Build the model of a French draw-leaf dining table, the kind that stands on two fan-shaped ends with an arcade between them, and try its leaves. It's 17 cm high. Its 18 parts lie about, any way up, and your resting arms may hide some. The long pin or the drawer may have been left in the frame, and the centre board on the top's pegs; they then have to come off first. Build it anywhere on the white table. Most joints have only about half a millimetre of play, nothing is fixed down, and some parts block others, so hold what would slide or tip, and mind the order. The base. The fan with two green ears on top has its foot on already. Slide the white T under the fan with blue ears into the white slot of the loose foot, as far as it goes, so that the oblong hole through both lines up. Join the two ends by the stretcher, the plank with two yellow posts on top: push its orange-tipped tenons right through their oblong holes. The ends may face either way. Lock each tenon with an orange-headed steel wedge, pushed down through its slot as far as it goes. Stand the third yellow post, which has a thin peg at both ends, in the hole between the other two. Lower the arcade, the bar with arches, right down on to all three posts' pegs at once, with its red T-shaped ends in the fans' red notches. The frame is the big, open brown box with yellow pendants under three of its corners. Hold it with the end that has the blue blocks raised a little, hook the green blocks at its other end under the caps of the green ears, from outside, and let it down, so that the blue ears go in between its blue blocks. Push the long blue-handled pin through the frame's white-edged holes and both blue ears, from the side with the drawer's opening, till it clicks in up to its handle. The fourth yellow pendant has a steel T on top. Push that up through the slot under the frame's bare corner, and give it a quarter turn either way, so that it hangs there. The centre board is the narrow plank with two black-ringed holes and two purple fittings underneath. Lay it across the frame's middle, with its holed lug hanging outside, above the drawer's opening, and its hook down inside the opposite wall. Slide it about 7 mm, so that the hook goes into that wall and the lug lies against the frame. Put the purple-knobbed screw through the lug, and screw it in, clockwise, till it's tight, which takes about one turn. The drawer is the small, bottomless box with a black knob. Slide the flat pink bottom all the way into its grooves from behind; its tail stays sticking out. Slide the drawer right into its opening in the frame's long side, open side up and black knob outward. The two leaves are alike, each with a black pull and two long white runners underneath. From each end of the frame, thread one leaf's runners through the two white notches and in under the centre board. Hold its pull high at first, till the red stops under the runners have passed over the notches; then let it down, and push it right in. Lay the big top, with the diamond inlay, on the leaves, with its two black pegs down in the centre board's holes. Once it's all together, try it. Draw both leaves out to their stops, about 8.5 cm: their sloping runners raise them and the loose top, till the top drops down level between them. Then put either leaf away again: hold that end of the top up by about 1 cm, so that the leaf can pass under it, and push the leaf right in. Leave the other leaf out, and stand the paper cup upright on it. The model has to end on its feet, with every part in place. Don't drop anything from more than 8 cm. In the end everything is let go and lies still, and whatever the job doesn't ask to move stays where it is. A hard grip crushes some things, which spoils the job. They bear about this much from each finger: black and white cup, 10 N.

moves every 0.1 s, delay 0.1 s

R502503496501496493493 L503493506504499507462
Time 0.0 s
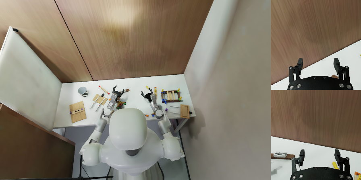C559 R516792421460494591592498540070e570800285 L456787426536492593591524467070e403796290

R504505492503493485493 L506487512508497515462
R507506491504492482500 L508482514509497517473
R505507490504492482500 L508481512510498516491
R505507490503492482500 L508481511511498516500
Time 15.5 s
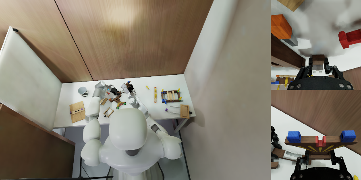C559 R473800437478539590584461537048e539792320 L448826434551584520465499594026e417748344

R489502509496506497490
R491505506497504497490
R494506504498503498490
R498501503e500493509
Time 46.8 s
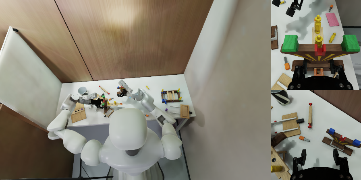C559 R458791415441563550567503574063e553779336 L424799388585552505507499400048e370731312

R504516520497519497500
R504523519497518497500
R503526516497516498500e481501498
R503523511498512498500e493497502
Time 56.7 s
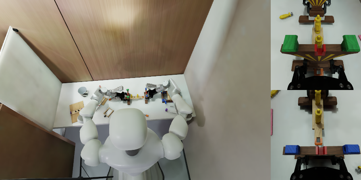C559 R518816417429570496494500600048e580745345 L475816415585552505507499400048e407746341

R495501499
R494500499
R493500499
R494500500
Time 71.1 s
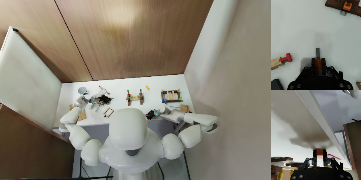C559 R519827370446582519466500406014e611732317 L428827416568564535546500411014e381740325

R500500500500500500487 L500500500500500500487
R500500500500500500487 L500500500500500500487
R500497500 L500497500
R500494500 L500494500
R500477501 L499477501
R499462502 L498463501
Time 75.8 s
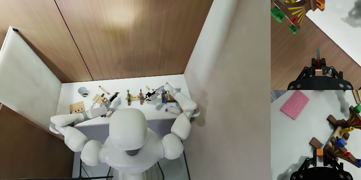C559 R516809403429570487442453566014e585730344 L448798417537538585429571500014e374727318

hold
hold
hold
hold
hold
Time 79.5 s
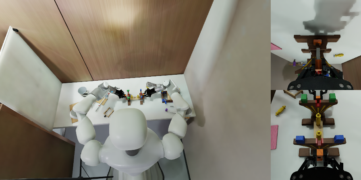C559 R511809416419558495494500600014e576739348 L468810415564576505493500600014e403727341

L504503499
L503501500
L502500500
L502500499
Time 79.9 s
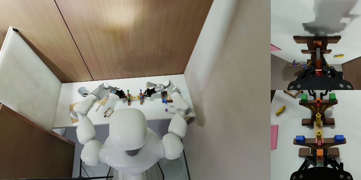C559 R511809416419558495494500600014e576738348 L469811415564576505493500600014e403728341

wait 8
L500501500
L500503500
L500504501
L500505501
L499505501
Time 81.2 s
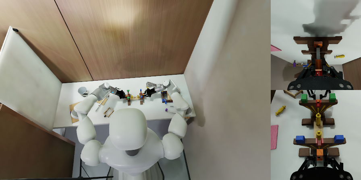C559 R511809416418558495494500600014e576738348 L470812414564576504493500600014e404728342

L499505501
L499505501
L499506500
L499506500
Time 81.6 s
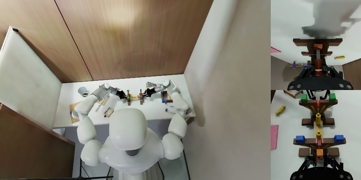C559 R511809416418558495494500600014e576738348 L470813414565576504493500600014e404729342

L499504501
L499502501
hold
hold
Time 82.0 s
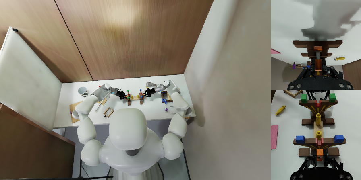C559 R511809416418558495494500600014e576738348 L470815415564576504493500600014e405730342

hold
L499504500
L500507499
L500507499
L500505500
L500504500
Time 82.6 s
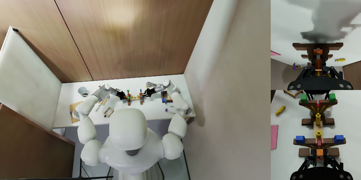C559 R511809416418558495494500600014e576738348 L470816414564576504493500600014e405731342

L500504500
L500504501
L500504501
L500505500
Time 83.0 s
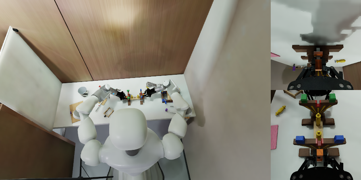C559 R511809416418558495494500600014e576738348 L470818415564576504493500600014e406732342

L500504499
L500504499
L499504499
L499504499
L499503499
L499503499
L499504499
L499504499
L499503499
L499503498
L499504498
L499504499
L499503499
R501503500 L499503498
R501505500500500501490 L499504498
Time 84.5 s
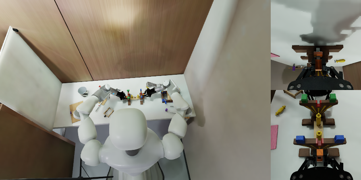C559 R511809416418558495494500600014e576738348 L470818415565576505493500600014e406732342

R501507499 L499504499
R500507499 L499503499
R499506499 L499503499
R499506499 L499504498
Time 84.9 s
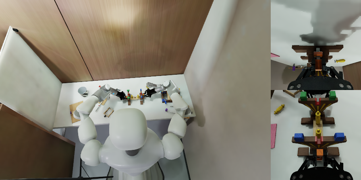C559 R511811417418557495494500600014e575740348 L470818415565576505493500600014e406732342

R500507498 L499504498
R500508498 L499503499
R500508498 L499503499
R500508498 L499504498
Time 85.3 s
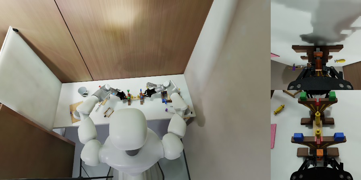C559 R511811417417556495494499600013e574741349 L470818415565576505493500600014e406732342

R500508497 L499504498
R500508497 L499503498
R500508497 L499503498
R500508497 L499504498
R500508497 L499504498
R500508497 L499503498
R500508497 L499503499
R500508497 L499504499
R500508497 L499504498
R500508497 L499503498
R500508497 L499503498
R501503496499500498490 L499504498
R502499496499500497490 L499504498
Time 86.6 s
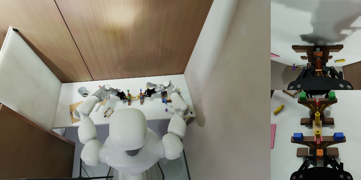C559 R511811417418556495494499600013e574741349 L470818415565576505493499600014e406732342

R502496496 L499503498
R503493498 L499503498
R503495499 L499504498
R502499500 L499503498
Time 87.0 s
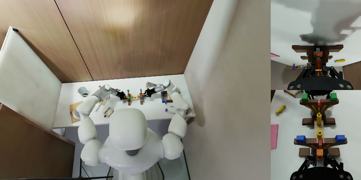C559 R511809416419558495493500600014e576738348 L470818415565576505493499600014e406732342

R502501500 L499503498
R502501500 L499504498
R501502499 L499503498
R501502499 L499503498
L499504498
L499504498
L499503498
L499503498
L499503498
L499504498
L499503498
R500501500500500501490 L499503498
R500502500500500502490 L499504498
R498502500 L499503498
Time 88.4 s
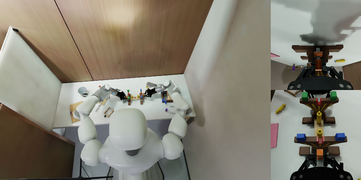C559 R512810416419558495494500600014e576738348 L470818415565576505493499600014e406732342

R498503500 L499503498
R498503501 L499503498
R499504501 L499503498
R499504500 L499504498
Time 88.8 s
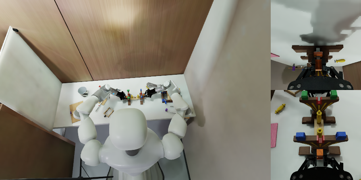C559 R512811416418557495494500600014e576740348 L470818415565576505493499600014e406732342

R499505499 L499503498
R499505499 L499503498
R499506499 L499503498
R499504499 L499503499
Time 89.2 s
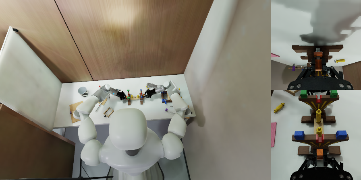C559 R512813416418557495494500600014e575741348 L470818415565576505493499600014e406732342

L499503499
L499503498
L499503498
L499503499
L499503499
L499503499
L499503499
L499503499
L499503499
L499503498
L499503498
L499503499
R500503501500500498490 L499503499
R501506501500500497490 L499503499
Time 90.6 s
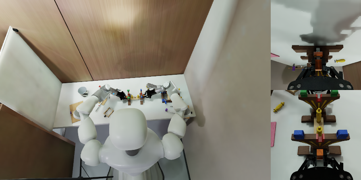C559 R512813416418557495494500600014e575742348 L470818415565576505493499600014e406732342

R502506501501500497490 L499503499
R502505501 L499503499
R502504501 L499503498
R502504501 L499503498
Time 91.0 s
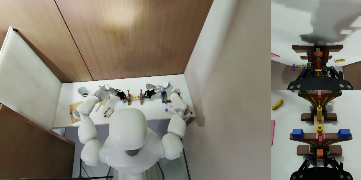C559 R512815416419559495493500600014e574742349 L470818415565576505493499600014e406732342

R502505501 L498503499
R502506501 L498503499
R502507501 L499503499
R502506501 L499503499
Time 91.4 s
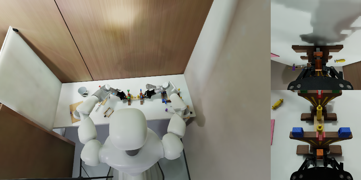C559 R511816416419559495493499600014e573742349 L470818415565576505493499600014e406732342

R502505501 L499503499
R502505501 L499503499
R502505500 L499503499
R502505500 L499503498
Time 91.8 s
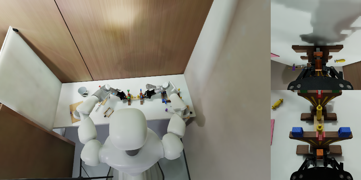C559 R511816416419559495493499600014e573743349 L470818415565576505493499600014e406732342

R502505500 L499503498
R502505500 L499503499
R502505500 L499503499
R502505500 L499503499
R502505500 L499503499
R502505500 L499503499
R502505500 L499503499
R502505500 L499503499
R501503500 L499502499
R501501500500500500490 L500500499
R501501500500500500517 L500501499500500501517
R501501500500500499517 L500501499500500501517
R501501501500500499514 L500500499500500500514
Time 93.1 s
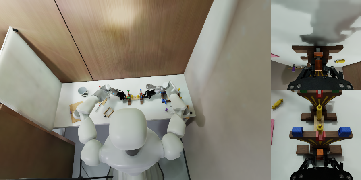C559 R511816416419559494493499600021e573743349 L470819415564577505493500600020e406732342

R501499503 L500498502
R501498503 L500498502
R501499502 L500497502
R501499502 L500498501
